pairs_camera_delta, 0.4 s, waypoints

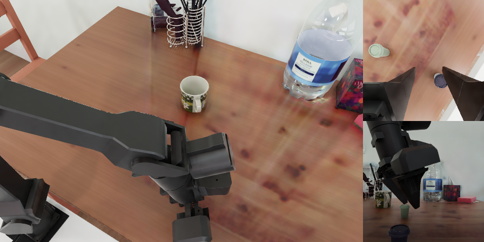R 36 167 548, 35 56 75, 7 78 -62, 51. Camera 616, 0 -62 -79

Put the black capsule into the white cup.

position x=-30 y=+35 z=-24 rotation rx=-0.2 ry=+5.2 rz=+5.2 grip=+1
